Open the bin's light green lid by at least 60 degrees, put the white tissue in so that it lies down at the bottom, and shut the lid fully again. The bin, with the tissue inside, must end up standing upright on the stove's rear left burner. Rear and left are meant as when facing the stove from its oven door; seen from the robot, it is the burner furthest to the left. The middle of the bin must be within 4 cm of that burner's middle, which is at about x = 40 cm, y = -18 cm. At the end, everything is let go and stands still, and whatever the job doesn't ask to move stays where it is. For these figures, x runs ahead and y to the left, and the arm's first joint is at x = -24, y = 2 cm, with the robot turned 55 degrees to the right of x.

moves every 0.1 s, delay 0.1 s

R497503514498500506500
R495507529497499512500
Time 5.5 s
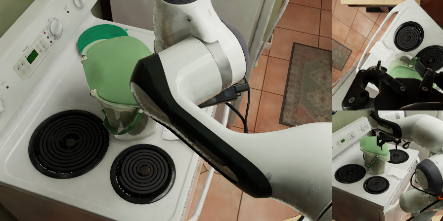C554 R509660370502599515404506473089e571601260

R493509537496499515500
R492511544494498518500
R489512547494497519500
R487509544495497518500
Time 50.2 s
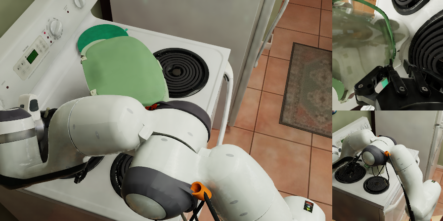C554 R448710399567548556454587480035e503630321

R494495503506498500500
R495496501505498500500
R496498500503498500500
R497500501
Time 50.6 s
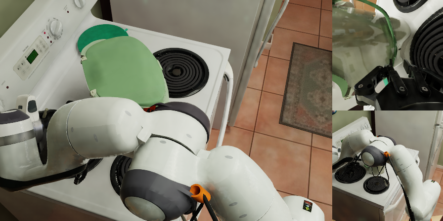C554 R447709400567545559455588484035e503630320

R499501502
R500501502
R500502502
hold
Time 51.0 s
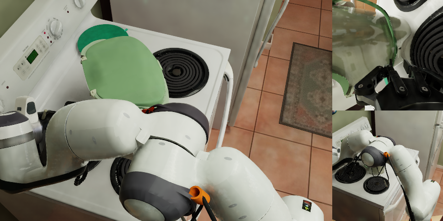C554 R447709400566545560455588484035e503630320

hold
hold
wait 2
R510507509
R519514518499499500500
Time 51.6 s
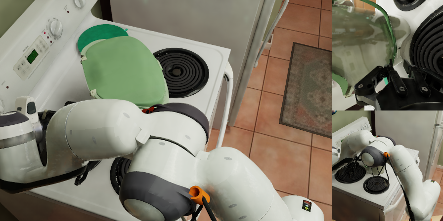C554 R447709400566545560455588484035e503630320

R522515521
R523513520500498500500
R521510516
R517506511
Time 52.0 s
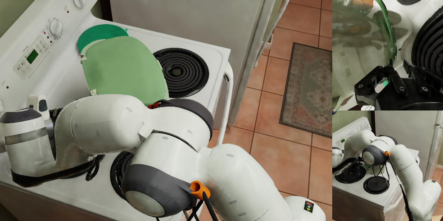C554 R453716408566545560456588483035e505630323

R514504508
R509501504500499501464
R506500502500500501464
R504500500500500501468
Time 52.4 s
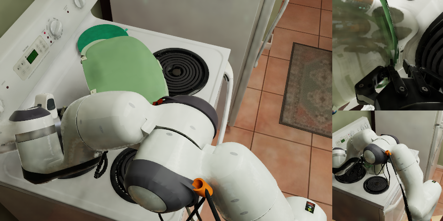C554 R455715410566544561456588483022e506629324

R502505498499500501478
R502506498499500501480
R502506498499500501480
R502506498499500501480
R502506498
R502505498
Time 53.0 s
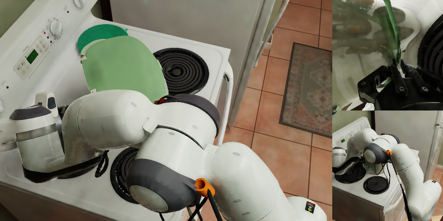C554 R455715410565545561455588484020e506628323

R502505498
R502505498
R500495497497500503490
R497485496496500505490
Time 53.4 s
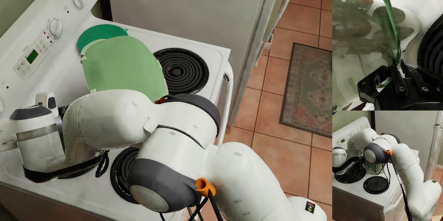C554 R455715410565545561455588484020e507627323

R492478494495500510490
R487470492493500513490
R483464491492500517490
R482459490491500519490
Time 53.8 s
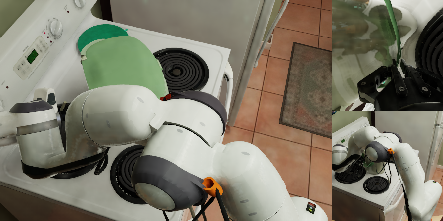C554 R452713408559555559445581480020e511623323

R482455490490500522490
R482452489489500523490
R485450490489499523490
R487450490489499523490
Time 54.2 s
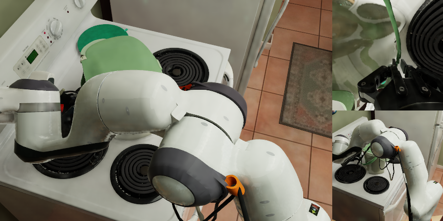C554 R444704406542574553425561474020e518616321

R490450491489498523490
R492451492489498524490
R495451493489497524490
R497451493489497524490
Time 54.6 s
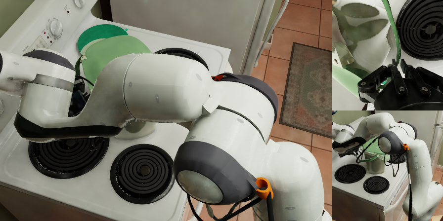C554 R438692404517589543410532469019e530608318

R500452494490497523490
R502454494490497523490
R505455495490496524490
R506455496490496524490
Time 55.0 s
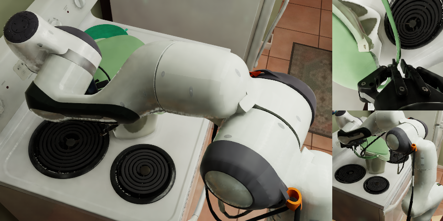C554 R437682404495594534406507468019e538603314

R509456497490496524490
R511457498491496524490
R513458499492496525490
R515459500492496525490
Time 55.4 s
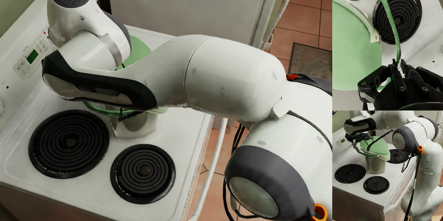C554 R438671404469592524408478469019e546599308

R518460501492496525490
R520461502492496525490
R522461503493496525490
R522461503493496526490
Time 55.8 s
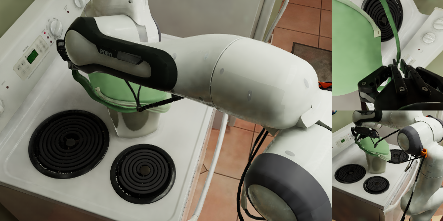C554 R444662406446583516417451473018e553597303

R523461503493496526490
R523462502493496526490
R525463500492494526490
R525464499492493527490
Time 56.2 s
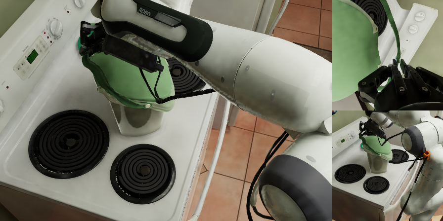C554 R452654411426566511433428481017e557596300

R526463500493493528490
R527462501493494528490
R528461502493494528490
R529459503494494528490
